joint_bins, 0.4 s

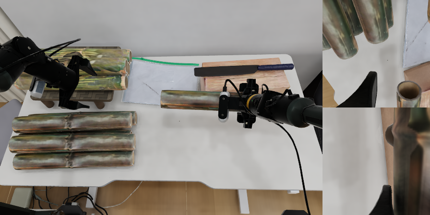R joints 19 100 -45 -53 11 -19, 373 -210 200, 53 1 -85, 85 -6 53, 67. L joints 3 92 -71 -21 61 -65, 356 261 304, 21 -32 -92, 95 -16 27, 92. Camera 0 1 855, 47 7 -88, 3 -100 -6

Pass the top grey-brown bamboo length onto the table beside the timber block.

69 187 107 93 76 103 116 194 136 174 102 95 207 209
